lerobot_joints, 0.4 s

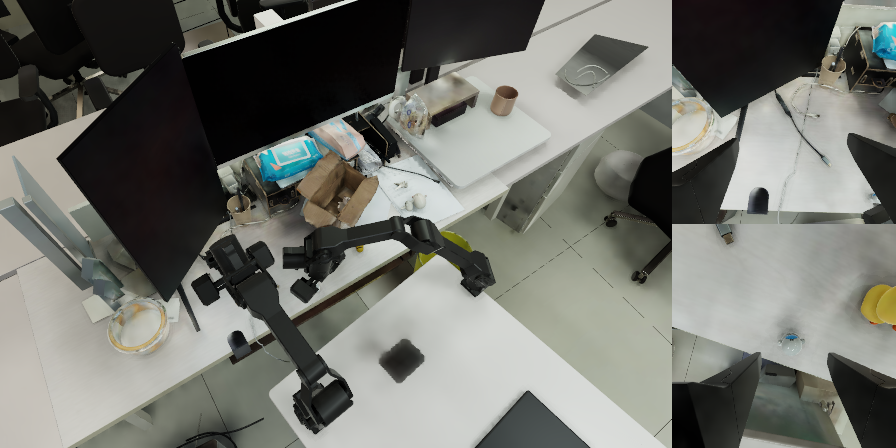R joints 56 136 121 -70 7 41, 288 85 64, 15 2 -99, 25 -97 2, 52. L joints 0 72 80 -49 1 0, 352 298 300, 75 -3 -66, -2 -100 2, 85. Camera -224 422 1230, 45 -36 -82, -62 -78 0
{"right_j1.pos": 56.0, "right_j2.pos": 135.6, "right_j3.pos": 121.0, "right_j4.pos": -69.5, "right_j5.pos": 6.9, "right_j6.pos": 41.0, "right_grip.pos": 61, "left_j1.pos": -0.4, "left_j2.pos": 71.8, "left_j3.pos": 79.9, "left_j4.pos": -49.3, "left_j5.pos": 1.1, "left_j6.pos": -0.1, "left_grip.pos": 99}

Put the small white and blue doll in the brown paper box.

{"right_j1.pos": 55.9, "right_j2.pos": 135.6, "right_j3.pos": 118.6, "right_j4.pos": -66.9, "right_j5.pos": 6.8, "right_j6.pos": 40.9, "right_grip.pos": 60, "left_j1.pos": -0.4, "left_j2.pos": 71.8, "left_j3.pos": 79.9, "left_j4.pos": -49.3, "left_j5.pos": 1.1, "left_j6.pos": -0.1, "left_grip.pos": 99}
